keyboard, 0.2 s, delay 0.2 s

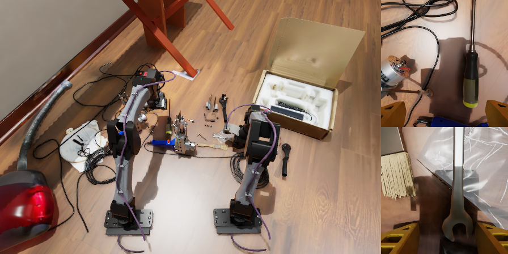R 216 963 554, -32 94 8, 29 1 96, 45. L -191 827 672, -2 96 28, 100 1 5, 65. Camera 981, -2 83 56, 100 2 0

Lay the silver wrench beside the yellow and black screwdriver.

R> x13
